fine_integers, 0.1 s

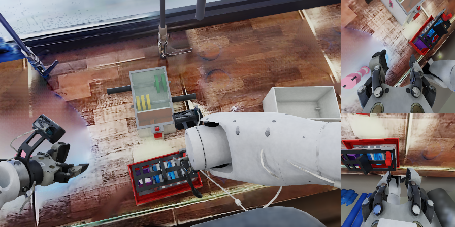R 341 -74 141, 9 1 -100, 5 -100 0, 40. L 412 235 162, 31 -58 -75, -71 -67 22, 57. Camera 188 38 898, 37 -8 -92, -21 -98 0
34092,-7361,14121,-31339,-715,-1385,3955,41194,23454,16153,24109,-9208,7345,5706

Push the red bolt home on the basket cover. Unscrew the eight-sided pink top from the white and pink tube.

34093,-7360,14120,-31339,-715,-1385,4030,42133,26685,16431,25755,-8206,6240,5762
